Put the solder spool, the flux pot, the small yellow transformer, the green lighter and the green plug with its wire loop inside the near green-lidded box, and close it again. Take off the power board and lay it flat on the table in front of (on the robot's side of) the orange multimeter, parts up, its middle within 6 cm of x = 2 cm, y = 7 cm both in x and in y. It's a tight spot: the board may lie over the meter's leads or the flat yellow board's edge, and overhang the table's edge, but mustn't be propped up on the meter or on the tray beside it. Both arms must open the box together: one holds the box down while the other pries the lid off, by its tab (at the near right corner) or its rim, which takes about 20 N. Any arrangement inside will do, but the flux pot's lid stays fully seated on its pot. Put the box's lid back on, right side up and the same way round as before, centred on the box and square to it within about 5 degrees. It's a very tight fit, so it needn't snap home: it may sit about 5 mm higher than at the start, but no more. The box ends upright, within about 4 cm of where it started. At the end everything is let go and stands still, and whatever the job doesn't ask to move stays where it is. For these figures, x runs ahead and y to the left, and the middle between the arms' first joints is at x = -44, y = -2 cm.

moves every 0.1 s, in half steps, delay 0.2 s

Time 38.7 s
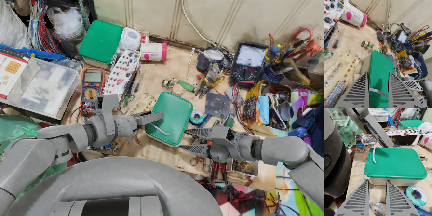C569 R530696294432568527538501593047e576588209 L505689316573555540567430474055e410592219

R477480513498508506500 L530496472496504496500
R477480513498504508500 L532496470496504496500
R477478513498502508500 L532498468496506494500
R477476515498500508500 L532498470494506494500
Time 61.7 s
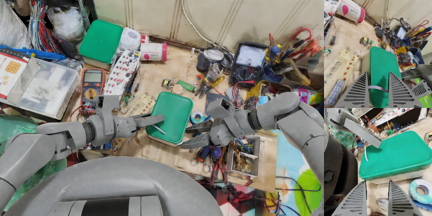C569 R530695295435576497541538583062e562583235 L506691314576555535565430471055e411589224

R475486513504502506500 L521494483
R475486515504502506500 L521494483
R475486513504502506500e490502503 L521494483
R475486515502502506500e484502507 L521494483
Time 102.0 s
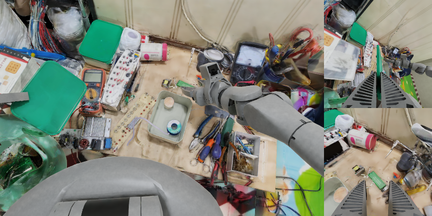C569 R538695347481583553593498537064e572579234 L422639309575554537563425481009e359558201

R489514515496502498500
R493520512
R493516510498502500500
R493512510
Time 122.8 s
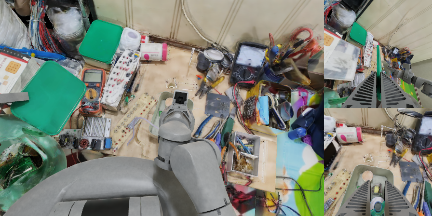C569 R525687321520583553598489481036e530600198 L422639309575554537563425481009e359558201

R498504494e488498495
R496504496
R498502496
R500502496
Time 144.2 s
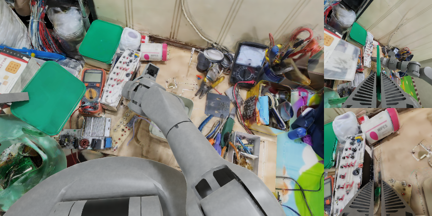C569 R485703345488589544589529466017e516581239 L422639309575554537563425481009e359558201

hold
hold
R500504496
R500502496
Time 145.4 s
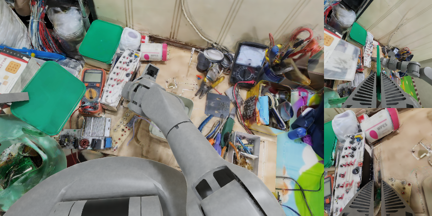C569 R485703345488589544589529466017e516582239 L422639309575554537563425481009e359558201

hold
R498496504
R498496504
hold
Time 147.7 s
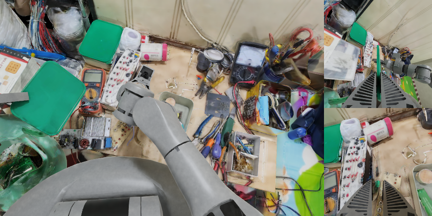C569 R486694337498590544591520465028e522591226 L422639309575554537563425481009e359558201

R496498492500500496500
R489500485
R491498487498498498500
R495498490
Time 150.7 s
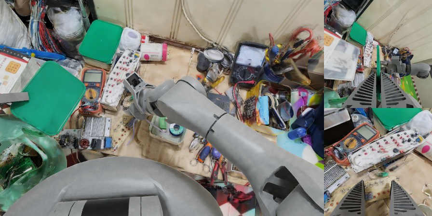C569 R485696327474591533572495570073e548586238 L422639309575554537563425481009e359558201

R503488518
R502494508
R500494508
R500494508
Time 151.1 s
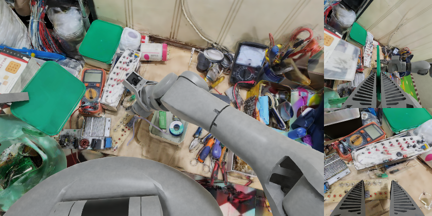C569 R486695328472591531562493578073e550583241 L422639309575554537563425481009e359558201

R500496506
R500496506
R500496504
hold
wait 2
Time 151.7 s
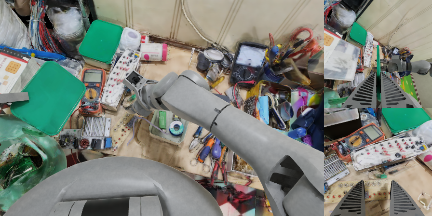C569 R486695329472591531562492578073e550583241 L422639309575554537563425481009e359558201

R498502502
R496504504
R492506504
R490508501
R492508502
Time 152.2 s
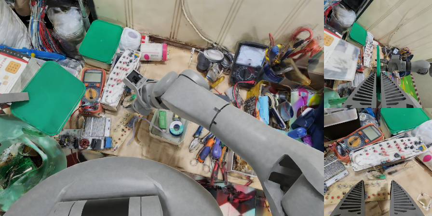C569 R486695329472591532563492577073e549583241 L422639309575554537563425481009e359558201

R494508502
R494508502
R492510500
R492510500
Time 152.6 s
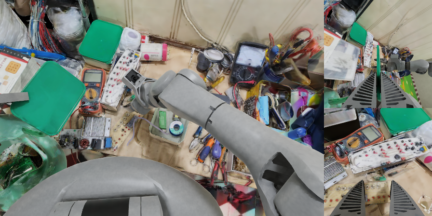C569 R485696331472591532563492577073e547583242 L422639309575554537563425481009e359558201

R492508500
R492508502
R494508502
R494508500
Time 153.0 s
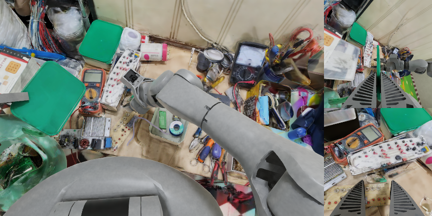C569 R484697332472591532563492577073e544583242 L422639309575554537563425481009e359558201

R494510500
R494512498
R494510500
R494510500
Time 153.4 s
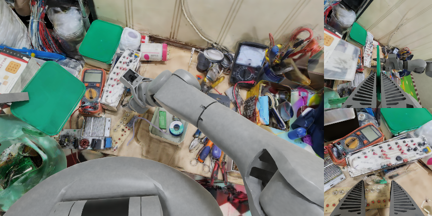C569 R483698332472591532563492577073e542583243 L422639309575554537563425481009e359558201

R494510500
R496508498
R496508498
R496510498
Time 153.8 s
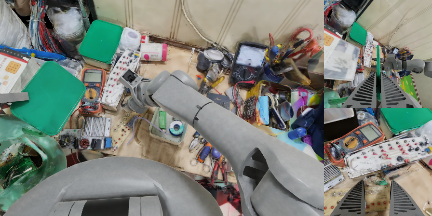C569 R482700333472591532563492577073e539583243 L422639309575554537563425481009e359558201

R494510498
R494510498
R496508498
R496508498
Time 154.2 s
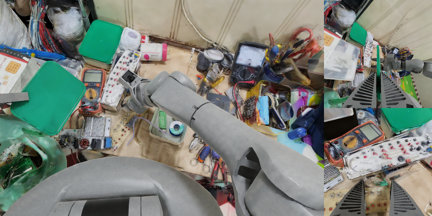C569 R482701333472591532563492577073e537583243 L422639309575554537563425481009e359558201

R496510498
R496510498
R496508498
R498508496
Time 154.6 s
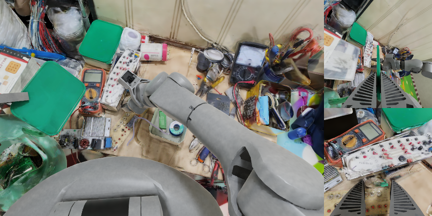C569 R481703333472591532563492577073e534582243 L422639309575554537563425481009e359558201

R498506496
R498506496
R498504496
R498502496
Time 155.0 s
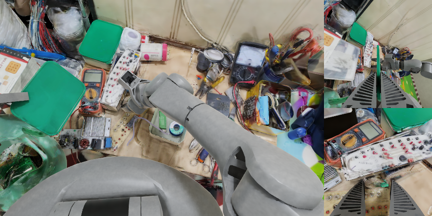C569 R481704334472591532563492577073e532582243 L422639309575554537563425481009e359558201

R498502496
R502502496
R502502496
R502502496
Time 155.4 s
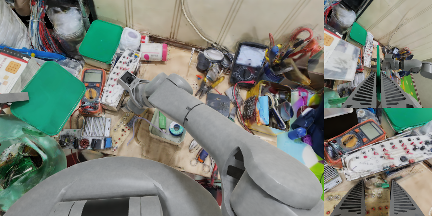C569 R480704334472590532563492577073e532582243 L422639309575554537563425481009e359558201

R502504496
R502504498
hold
R496498500
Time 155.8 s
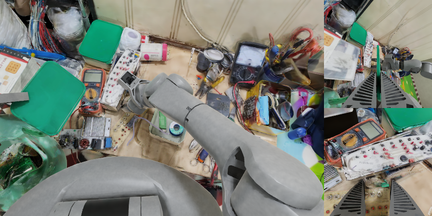C569 R481704333472591532563492578073e532582243 L422639309575554537563425481009e359558201

hold
hold
hold
hold
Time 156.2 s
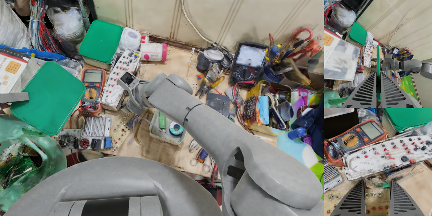C569 R480704333472591532562492578073e532582243 L422639309575554537563425481009e359558201

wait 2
R500500500498500500495
R500500500498500500495
R496498502500498500493
R496498502502498500493
R498498502500500502493
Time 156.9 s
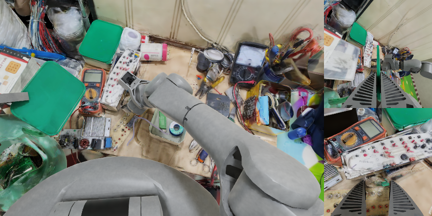C569 R481704333472591531563493578067e531582243 L422639309575554537563425481009e359558201

R502500500500500500493
R502502498500500500493
R502502500500500500495
R502502498500500500507
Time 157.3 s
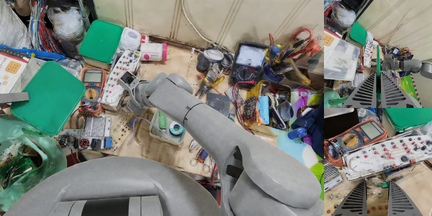C569 R480704333472591531562493578061e532582243 L422639309575554537563425481009e359558201

R502488498
R506478496
R514456495
R521438491
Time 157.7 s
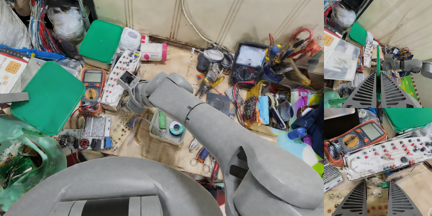C569 R481702333471591531562492578061e535582243 L422639309575554537563425481009e359558201

R527422491
R531414490
R522446493
R514482499
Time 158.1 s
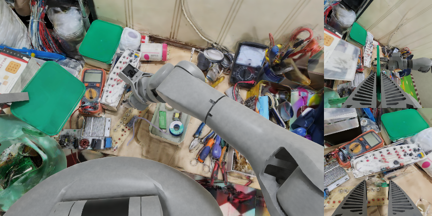C569 R483689332471591531562493578061e548581243 L422639309575554537563425481009e359558201

hold
hold
hold
R510496501502498500500e514494501
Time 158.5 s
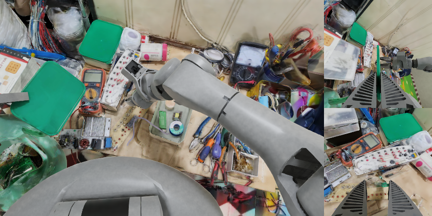C569 R486685331472591531562492578061e553580243 L422639309575554537563425481009e359558201

R540492498506488498500e552482499
R577490484508478496500e597462493
R607490458504474498500e623444483
R616490432500476500500e628434471
R603490422496482502500e610438464
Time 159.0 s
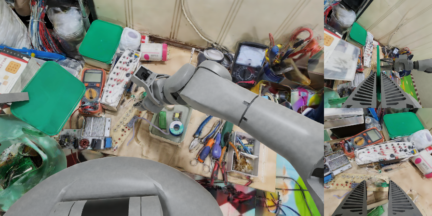C569 R495685326470590530553490584061e565576242 L422639309575554537563425481009e359558201

R567488442496490504500e572454472
R529490478e531478486
R506494498
R496496500
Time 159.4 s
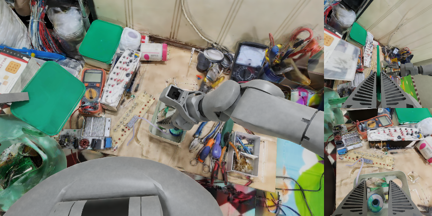C569 R512685313466591524543492590061e584566237 L422639309575554537563425481009e359558201

R496498500
R496498500
R496498500
hold
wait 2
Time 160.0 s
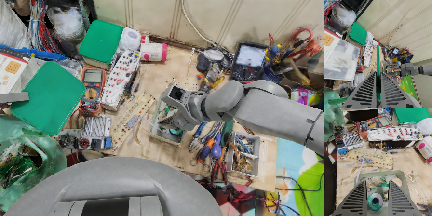C569 R512684312465591524543493590061e584565236 L422639309575554537563425481009e359558201

R500512500
R500524500
R500534496
R498536492
R498528492
R498528492
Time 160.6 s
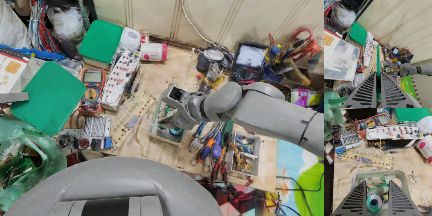C569 R512688314465590525543492590061e583567236 L422639309575554537563425481009e359558201

R500532492
R500536492
R498532492
R498532492
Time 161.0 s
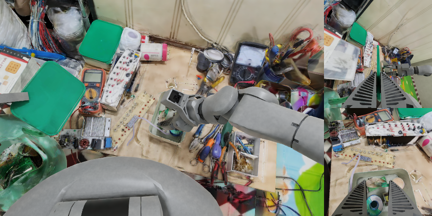C569 R512692314465590525543492590061e581569236 L422639309575554537563425481009e359558201

R498534492
R499528490
R499520490
R500512492498498500514
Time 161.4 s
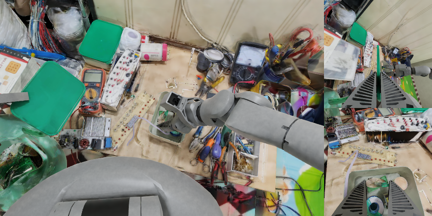C569 R512697314465590525543492590061e578572236 L422639309575554537563425481009e359558201

R500508492498498500510
R500506494500500498505
R500506496
R502506494
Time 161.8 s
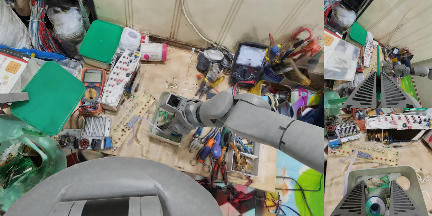C569 R512699313465590524543493590071e577573236 L422639309575554537563425481009e359558201

R502506494
R502486496
R502466498
R504424504500500500495
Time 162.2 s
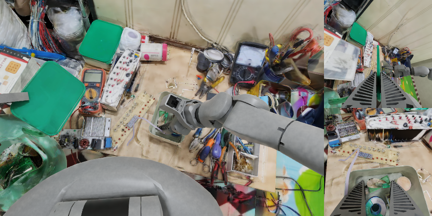C569 R512699313465591524543493590071e577573236 L422639309575554537563425481009e359558201

R503392510500500500495
R503420516502502500493
R503466514502502500494
R502492506
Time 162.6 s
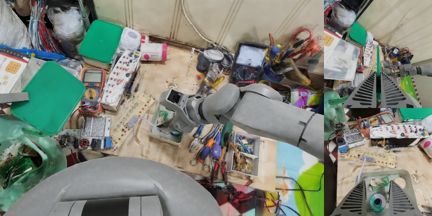C569 R512686311465591523542493590065e583566236 L422639309575554537563425481009e359558201

R500494506
R500494506
R500494506
R500496504
hold
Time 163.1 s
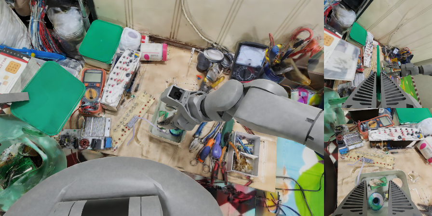C569 R512684312466591523543493590060e584565236 L422639309575554537563425481009e359558201

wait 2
R498498502502498502500e500502496
R496496504502496504500e499510490
R494498500500492504500e497522484
R502504494500490504500e495530476
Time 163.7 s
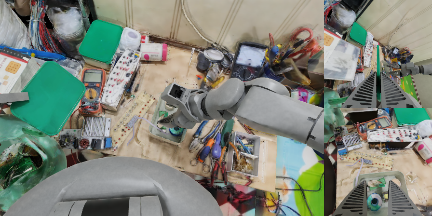C569 R512683314465590524542492590060e584565236 L422639309575554537563425481009e359558201

R515510485498490504500e496536466
R533516476496490502500e496538460
R558524465492492498500e499538454
R579530454490494493500e501534452
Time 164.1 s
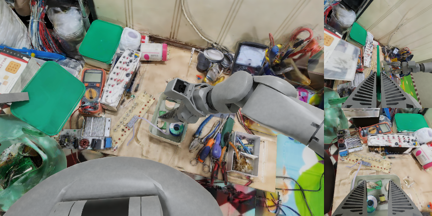C569 R512680316461589524537492592060e584570233 L422639309575554537563425481009e359558201

R595534447488496491500e503530450
R601536442489496489500e503526452
R598534439489498489500e504520456
R577530442488500491500e504514466
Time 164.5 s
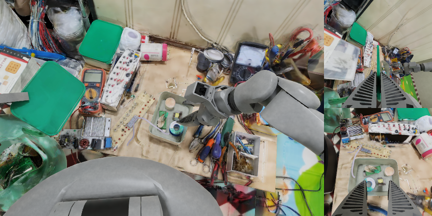C569 R530682312464591519533494594060e584576224 L422639309575554537563425481009e359558201

R552522459490500493500e501508478
R521514477e501504490
R505506490
R500504494
